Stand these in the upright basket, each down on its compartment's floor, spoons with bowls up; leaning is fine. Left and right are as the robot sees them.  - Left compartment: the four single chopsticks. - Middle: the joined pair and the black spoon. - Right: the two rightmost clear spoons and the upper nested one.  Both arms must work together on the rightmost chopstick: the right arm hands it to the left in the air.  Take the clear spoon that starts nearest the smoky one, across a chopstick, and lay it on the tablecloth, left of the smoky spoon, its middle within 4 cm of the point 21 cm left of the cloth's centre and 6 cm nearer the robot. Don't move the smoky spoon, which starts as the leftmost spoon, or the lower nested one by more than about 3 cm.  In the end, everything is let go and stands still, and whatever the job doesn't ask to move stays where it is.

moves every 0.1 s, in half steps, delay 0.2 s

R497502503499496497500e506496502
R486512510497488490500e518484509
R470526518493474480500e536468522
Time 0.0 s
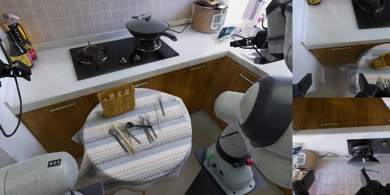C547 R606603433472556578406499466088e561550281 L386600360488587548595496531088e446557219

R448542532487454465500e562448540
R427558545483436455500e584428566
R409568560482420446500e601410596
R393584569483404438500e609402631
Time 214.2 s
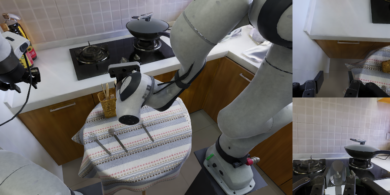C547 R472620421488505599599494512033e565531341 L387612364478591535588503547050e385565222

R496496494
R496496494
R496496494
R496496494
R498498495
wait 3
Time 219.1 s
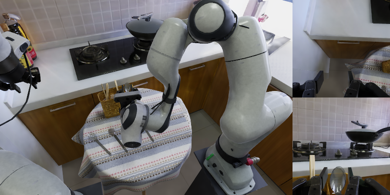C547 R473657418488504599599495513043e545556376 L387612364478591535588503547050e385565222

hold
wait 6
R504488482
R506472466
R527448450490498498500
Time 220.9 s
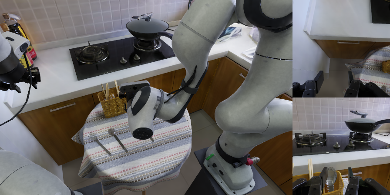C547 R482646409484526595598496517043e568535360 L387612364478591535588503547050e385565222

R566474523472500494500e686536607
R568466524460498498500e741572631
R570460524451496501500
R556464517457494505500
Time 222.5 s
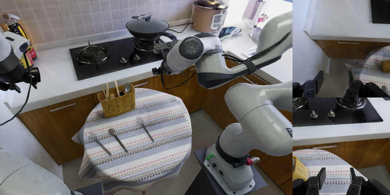C547 R520635419487577563596493527050e648566363 L387612364478591535588503547050e385565222

R519488505480498503500
R519490505480498501500
R521490508481500499500
R520492510483500500500
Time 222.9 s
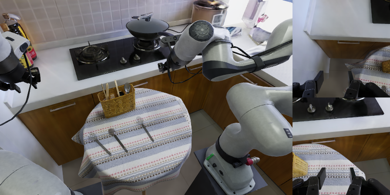C547 R526633420486582555596497529050e654573359 L387612364478591535588503547050e385565222

R518492509483500500500
R518492509485500501500
R519494507485500501500
R515494506487500501500
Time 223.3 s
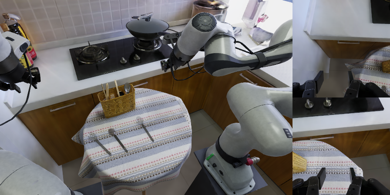C547 R529632421486586549595498530050e656575358 L387612364478591535588503547050e385565222

R509496505489500500500
R503496503491500501500
R501498503493500502500
R499498502493500502500
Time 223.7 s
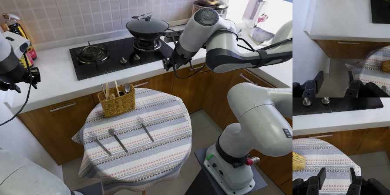C547 R531631422487588546595498531050e657576357 L387612364478591535588503547050e385565222

R499498502493500502500
R499498502493500502500
R499498502493500502500
R499498502493500502500
R499498504495500502500
hold
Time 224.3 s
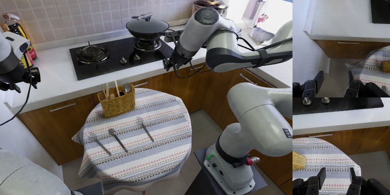C547 R531631421487588546595498531050e657576357 L387612364478591535588503547050e385565222

R496500500
R494502498
R494502498
R494502498
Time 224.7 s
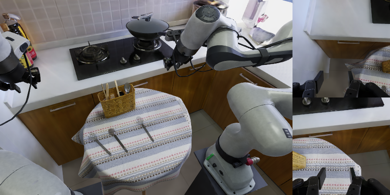C547 R531631422486589544595500531050e657577357 L387612364478591535588503547050e385565222

R494502498
R494502498
R494502498
R496500499
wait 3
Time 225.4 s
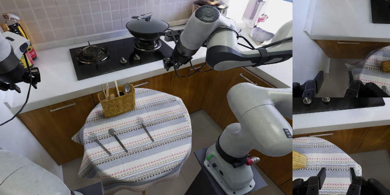C547 R531631422486589544595500531050e657577358 L387612364478591535588503547050e385565222

hold
hold
hold
hold
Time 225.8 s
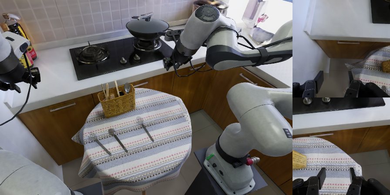C547 R531631422486589544595500531050e657577358 L387612364478591535588503547050e385565222

done
